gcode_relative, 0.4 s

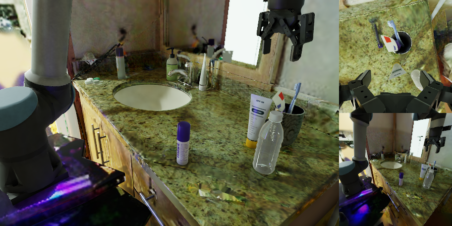R 517 -408 264, 13 -6 -99, -43 -90 0, 85. Camera -83 -593 374, 65 61 -44, 69 -73 1

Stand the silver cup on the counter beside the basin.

G91 G1 X7.9 Y-21.0 Z-20.3 A1.4 B2.1 C-7.8 S42.5
